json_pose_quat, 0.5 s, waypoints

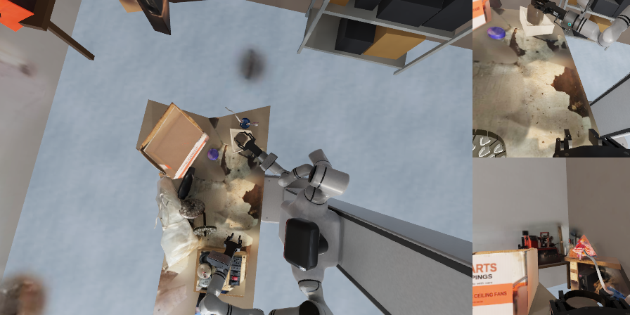R 290 -404 117, 79 -61 0, -61 -79 0, 60. L 278 121 141, -28 -54 -79, -96 13 26, 35. Camera 308 -239 1155, 0 -5 -100, -100 -9 0
{"right": {"position": [0.290, -0.404, 0.117], "rotation": [0.229, 0.668, -0.230, 0.670], "gripper": 0.060}, "left": {"position": [0.278, 0.121, 0.141], "rotation": [0.307, 0.652, -0.685, 0.105], "gripper": 0.035}}

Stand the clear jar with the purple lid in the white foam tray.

{"right": {"position": [0.291, -0.402, 0.101], "rotation": [0.228, 0.668, -0.230, 0.670], "gripper": 0.019}, "left": {"rotation": [0.306, 0.653, -0.685, 0.103]}}
